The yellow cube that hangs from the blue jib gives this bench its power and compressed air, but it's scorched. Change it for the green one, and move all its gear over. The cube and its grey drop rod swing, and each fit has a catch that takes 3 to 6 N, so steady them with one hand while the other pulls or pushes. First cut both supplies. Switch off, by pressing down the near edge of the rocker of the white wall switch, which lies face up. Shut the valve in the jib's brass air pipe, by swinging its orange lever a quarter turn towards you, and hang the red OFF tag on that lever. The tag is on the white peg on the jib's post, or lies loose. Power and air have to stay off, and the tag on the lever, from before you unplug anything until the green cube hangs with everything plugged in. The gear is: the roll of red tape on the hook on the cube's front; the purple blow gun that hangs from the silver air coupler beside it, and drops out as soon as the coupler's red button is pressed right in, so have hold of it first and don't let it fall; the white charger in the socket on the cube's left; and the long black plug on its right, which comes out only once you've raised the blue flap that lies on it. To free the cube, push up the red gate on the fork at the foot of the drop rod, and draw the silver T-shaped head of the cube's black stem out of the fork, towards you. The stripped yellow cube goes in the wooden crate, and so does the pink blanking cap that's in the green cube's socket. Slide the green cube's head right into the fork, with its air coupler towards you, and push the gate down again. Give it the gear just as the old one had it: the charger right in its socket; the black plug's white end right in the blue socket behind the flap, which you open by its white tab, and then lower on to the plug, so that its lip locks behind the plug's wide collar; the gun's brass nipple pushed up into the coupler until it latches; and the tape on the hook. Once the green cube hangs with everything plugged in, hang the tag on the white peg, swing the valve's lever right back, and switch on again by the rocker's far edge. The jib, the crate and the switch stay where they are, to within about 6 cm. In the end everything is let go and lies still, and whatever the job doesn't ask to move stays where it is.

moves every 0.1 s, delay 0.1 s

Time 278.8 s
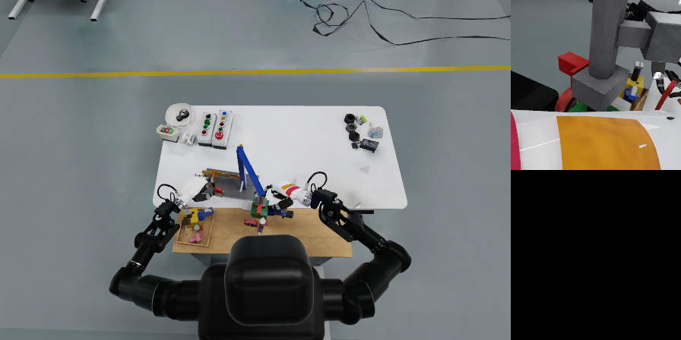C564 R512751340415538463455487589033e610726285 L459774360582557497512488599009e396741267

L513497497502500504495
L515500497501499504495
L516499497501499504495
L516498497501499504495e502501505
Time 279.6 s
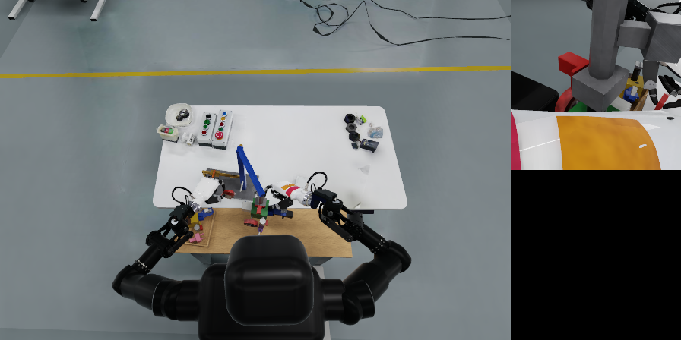C564 R512751340415538463455487589033e610726285 L470774358573568502510486599009e399743269

L510498499
L506502501500499501495
L505507502500499502495
L506508501500499502495
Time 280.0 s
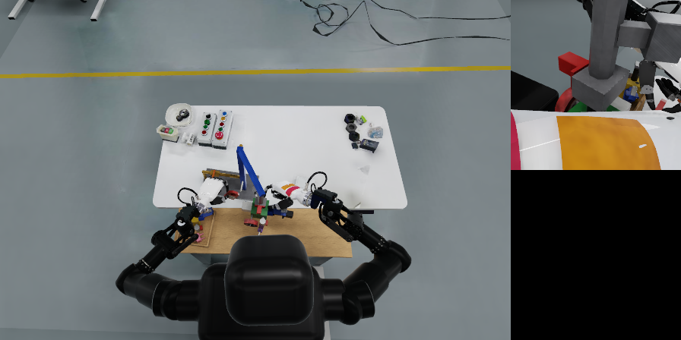C564 R512751340415538463455487589033e610726285 L474776357571571503510486599009e401745270

L504507502500498503495
L504506501
L504505501500499502495
L503505502
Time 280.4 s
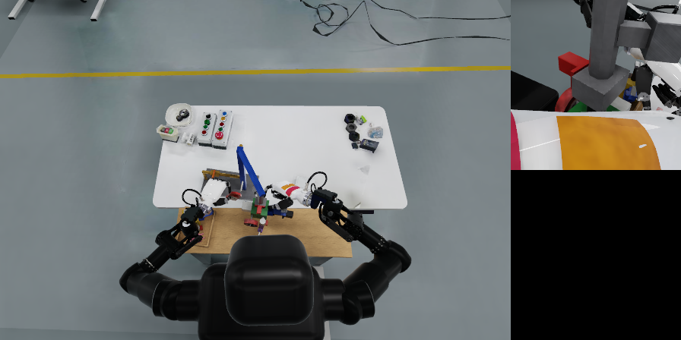C564 R512751340415538463455487589033e610726285 L475779357568573504508487599009e402747271

L503504502500499501495
L502504502500499502495
L503504501
L502503501
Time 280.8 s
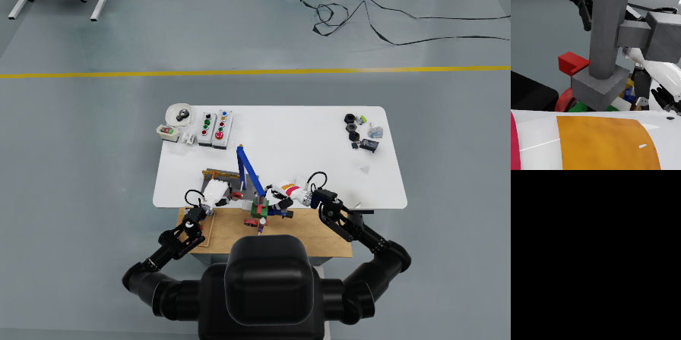C564 R512751340415538463455487589033e610726285 L476781358566575505508487599009e404748271

L502504501500499501495
L502504502
L502503502500499501495
L502503502
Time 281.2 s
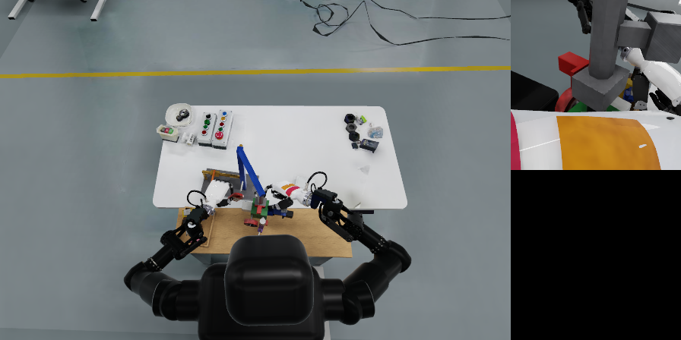C564 R512751340415538463455487589033e610726285 L477782358565576506507487599009e405748272

L502503501500500501495
L502503501499499502495
L501503502
L503502501
